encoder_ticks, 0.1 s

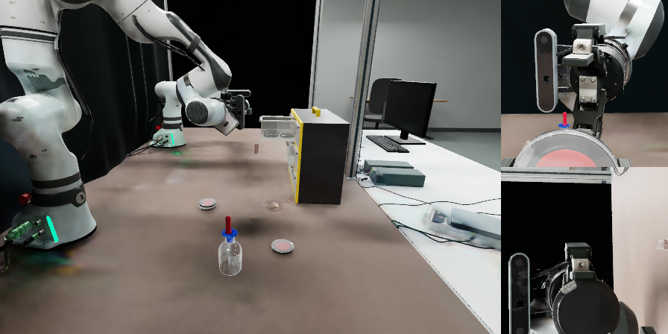R joints 7 5 26 -137 125 125 -63, 438 -49 305, 22 97 -12, 1 -13 -99, 80. L joints 47 99 -82 -135 14 176 88, 442 45 286, -3 -100 1, -100 3 -1, 62. Camera 557 -1227 462, -3 95 -32, 100 4 1
2131,2102,2347,492,3465,3465,1336,80,2583,3170,1118,507,2208,4056,3049,62

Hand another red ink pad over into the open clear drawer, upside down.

2129,2108,2346,482,3487,3431,1313,80,2573,3186,1110,519,2195,4052,3069,21
